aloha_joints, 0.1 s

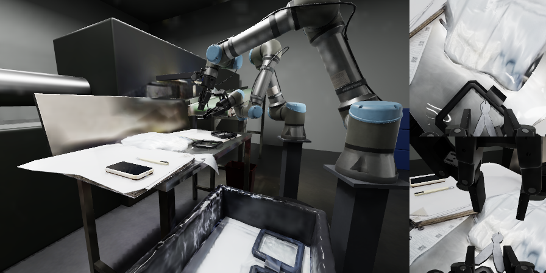R joints -64 -116 -134 43 108 -9, 557 -93 164, 64 65 -41, 71 -70 0, 32. L joints -118 -115 -81 -65 104 -54, 586 -78 213, 28 14 -95, 45 -89 0, 37. Camera 452 901 238, 11 -98 -18, -99 -11 0
[-2.055, -2.003, -1.421, -1.127, 1.817, -0.935, 0.43, -1.122, -2.022, -2.334, 0.748, 1.892, -0.155, 0.37]

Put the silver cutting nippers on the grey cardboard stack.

[-2.043, -2.024, -1.445, -1.080, 1.809, -0.879, 0.42, -1.122, -2.022, -2.334, 0.748, 1.892, -0.155, 0.00]
